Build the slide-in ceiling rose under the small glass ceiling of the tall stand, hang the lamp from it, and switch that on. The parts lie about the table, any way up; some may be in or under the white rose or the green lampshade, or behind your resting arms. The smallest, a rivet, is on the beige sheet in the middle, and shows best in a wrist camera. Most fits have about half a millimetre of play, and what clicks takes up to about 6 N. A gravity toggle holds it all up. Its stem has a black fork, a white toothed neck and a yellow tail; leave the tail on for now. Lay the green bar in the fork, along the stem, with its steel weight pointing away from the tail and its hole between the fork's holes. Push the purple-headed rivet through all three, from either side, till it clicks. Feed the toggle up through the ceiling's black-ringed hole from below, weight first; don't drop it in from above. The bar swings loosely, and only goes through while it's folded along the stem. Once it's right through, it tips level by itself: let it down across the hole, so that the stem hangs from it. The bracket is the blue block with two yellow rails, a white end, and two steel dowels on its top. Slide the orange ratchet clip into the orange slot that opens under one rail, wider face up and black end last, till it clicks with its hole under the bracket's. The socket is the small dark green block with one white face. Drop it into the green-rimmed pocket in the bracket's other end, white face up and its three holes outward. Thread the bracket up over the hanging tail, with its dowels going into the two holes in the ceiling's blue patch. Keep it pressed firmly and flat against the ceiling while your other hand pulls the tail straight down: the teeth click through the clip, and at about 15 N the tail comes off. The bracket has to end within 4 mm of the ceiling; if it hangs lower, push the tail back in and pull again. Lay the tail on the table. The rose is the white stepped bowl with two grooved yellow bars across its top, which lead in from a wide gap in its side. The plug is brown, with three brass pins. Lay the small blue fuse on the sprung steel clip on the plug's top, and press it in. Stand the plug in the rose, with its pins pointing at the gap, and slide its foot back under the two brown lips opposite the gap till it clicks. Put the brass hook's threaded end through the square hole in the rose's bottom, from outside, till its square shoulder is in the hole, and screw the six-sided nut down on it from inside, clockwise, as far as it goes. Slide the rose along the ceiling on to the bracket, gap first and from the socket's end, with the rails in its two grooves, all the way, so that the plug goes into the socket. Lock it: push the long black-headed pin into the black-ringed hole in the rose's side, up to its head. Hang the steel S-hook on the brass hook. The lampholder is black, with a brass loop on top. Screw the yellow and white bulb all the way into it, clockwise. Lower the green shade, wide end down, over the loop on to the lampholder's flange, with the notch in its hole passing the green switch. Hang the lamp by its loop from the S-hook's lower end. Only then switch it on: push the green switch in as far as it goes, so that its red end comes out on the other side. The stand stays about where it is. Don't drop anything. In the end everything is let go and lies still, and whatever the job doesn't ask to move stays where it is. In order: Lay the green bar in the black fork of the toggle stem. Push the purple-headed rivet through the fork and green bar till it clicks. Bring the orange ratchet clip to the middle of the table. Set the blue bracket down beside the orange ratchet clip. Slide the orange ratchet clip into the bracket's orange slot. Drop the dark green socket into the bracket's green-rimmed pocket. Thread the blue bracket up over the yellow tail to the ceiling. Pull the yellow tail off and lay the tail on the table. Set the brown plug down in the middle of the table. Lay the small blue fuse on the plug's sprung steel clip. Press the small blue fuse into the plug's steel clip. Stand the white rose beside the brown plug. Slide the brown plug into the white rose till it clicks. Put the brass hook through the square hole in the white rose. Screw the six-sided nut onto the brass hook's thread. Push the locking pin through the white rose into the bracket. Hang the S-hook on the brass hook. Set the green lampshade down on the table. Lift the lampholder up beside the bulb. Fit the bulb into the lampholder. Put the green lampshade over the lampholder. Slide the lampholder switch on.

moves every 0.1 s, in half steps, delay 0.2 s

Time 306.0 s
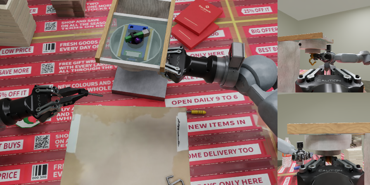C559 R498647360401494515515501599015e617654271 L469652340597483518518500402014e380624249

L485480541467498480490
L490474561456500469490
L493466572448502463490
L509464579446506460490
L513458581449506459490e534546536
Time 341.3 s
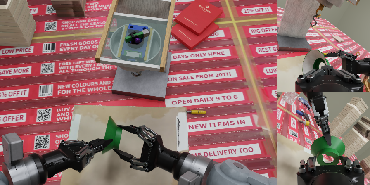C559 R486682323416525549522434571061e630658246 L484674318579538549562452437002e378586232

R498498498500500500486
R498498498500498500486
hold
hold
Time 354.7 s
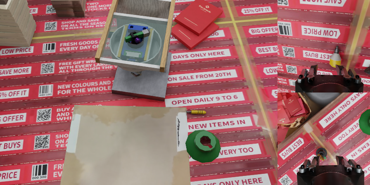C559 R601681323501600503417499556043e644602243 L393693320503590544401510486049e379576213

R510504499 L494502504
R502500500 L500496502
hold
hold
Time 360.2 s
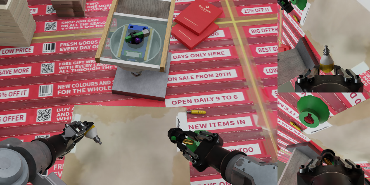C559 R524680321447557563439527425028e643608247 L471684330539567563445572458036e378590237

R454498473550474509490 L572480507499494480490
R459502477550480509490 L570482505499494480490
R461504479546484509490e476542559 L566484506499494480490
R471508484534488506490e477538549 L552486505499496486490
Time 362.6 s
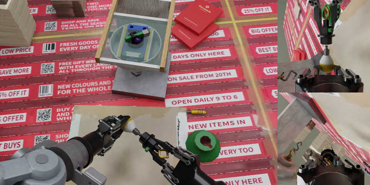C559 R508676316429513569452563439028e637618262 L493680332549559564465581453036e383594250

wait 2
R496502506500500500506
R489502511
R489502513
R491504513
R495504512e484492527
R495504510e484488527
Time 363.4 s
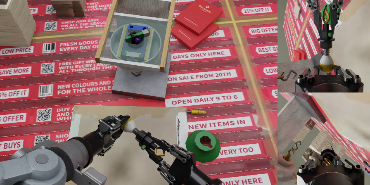C559 R506676318428512569452563439028e635618265 L493680332549559564465581453036e383594251

R495502508
R495504508
R495502510
R495502510
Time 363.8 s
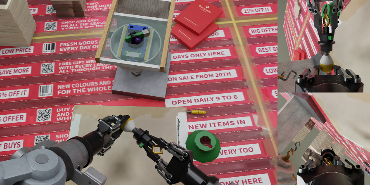C559 R505676319429513569452563439028e633617268 L493680332549559564465581453036e383594251

R498502506e489490517
Re491490515
hold
hold
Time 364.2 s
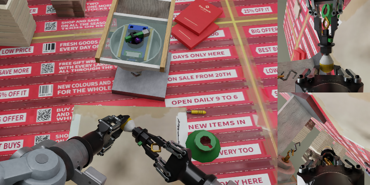C559 R504676320429513569452563439028e632617270 L493680332549559564465581453036e383594251

R500500500472504528500
R500500500442510554500
R500500500434510564500
R500500500434510564500
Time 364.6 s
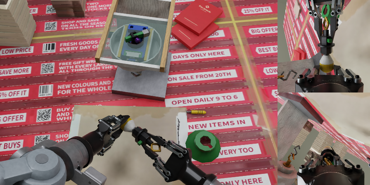C559 R504676320428513569440538430028e632617270 L493680332549559564465581453036e383594251

R500500502434512564500e518526465
R500500502434512562500e521534459
R502500500434512564500
R500500500434512564500
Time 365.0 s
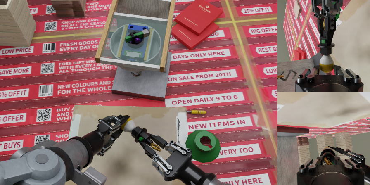C559 R504677321428513568432470433028e635621265 L493680332549559564465581452036e383594251

R500500502434510564500e515532461
R500500502434510564500e517538453
R502500500434512564500
R500500500434512564500
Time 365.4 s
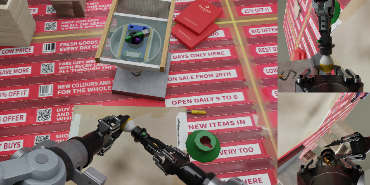C559 R504677321427513568451421463028e637626259 L493680332549559564465581452036e383594250

R500500502434510564500
R500500502434510564500e506526470
R500500500434512564500e506528470
R502500500434512564500
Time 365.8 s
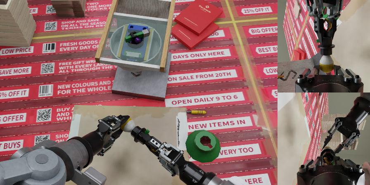C559 R503677321427512567500402518028e639631253 L493680332549559564465581452036e383594250

R502500500434510564500
R500500500434510564500
R500500500464506536500
R500500500491502509500
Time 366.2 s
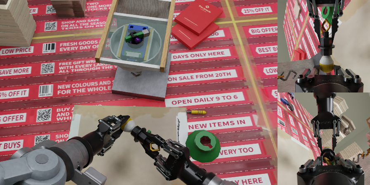C559 R503677321427511568545433560028e639634249 L493680332549559564465581453036e383594250

hold
hold
R500500500481504519500
R500500500461506538500
R500500500455508543500
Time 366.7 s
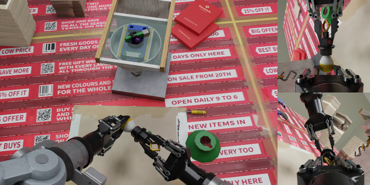C559 R503677321427511568550440563028e639635249 L493680332549559564465581453036e383594251

R502500502455508543506
R502502500472504524500
R502504500494502506500
R502504500
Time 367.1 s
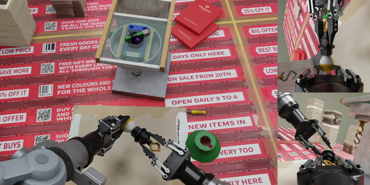C559 R503677321427510568565477573030e639636248 L493680332549559564465581453036e383594251

R502504500
R504504500
R504504500
R502504500
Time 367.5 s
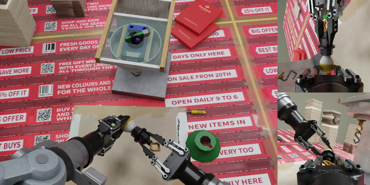C559 R503677321428510568566479572030e639636248 L493680332549559564465581453036e383594251

R502504500
R502504500
R502504500
R502504500
R502504500
R502504500
R502504500498500498515
R502504500498500498515
R502500500500500500512
hold
R498496500
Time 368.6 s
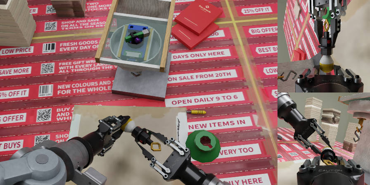C559 R504678321428511569566479572044e640636248 L494680332549559564465581453036e383594251

R498496500
R498496500
R498496500
R498496498
R513494483
R530492470
R537492462
R535490460
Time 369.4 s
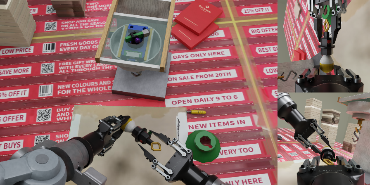C559 R506677319428510569566479572044e641634246 L494680332549559564465581453036e383594251

R535490458
R535490458
R520492475
R505496490
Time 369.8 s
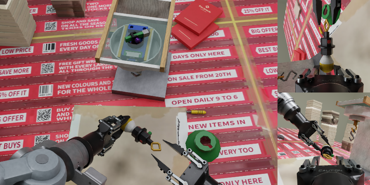C559 R514676312428510569566479572044e644626239 L494680332549559564465581453036e383594251

R496494498
R496494498
R496494498
R496494498
R496496498
R498496498
hold
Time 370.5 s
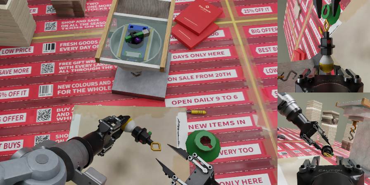C559 R515676310428511569566479572044e645623237 L494680332549559564465581453036e383594251

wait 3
R494516506497498482528
R487532509492496465528
R493530520489496455520
R500530526485496449505
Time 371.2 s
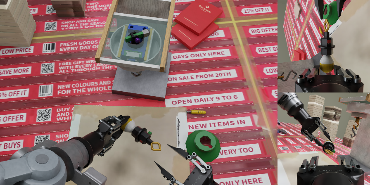C559 R515680310429523567562473574067e645623238 L494680332549559564465581453036e383594251

R518520535479500453500
R533512540475502458500
R553504546470504468500
R571502551465506476500
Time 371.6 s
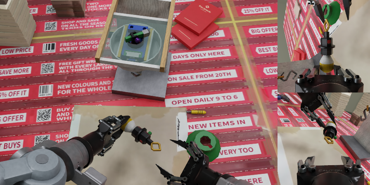C559 R519689315443558559550467580072e644622241 L493680332549559564465581453036e383594251

R569500547471506486500
R558498540480506493500
R560504528478502495500
R567506522476498494500
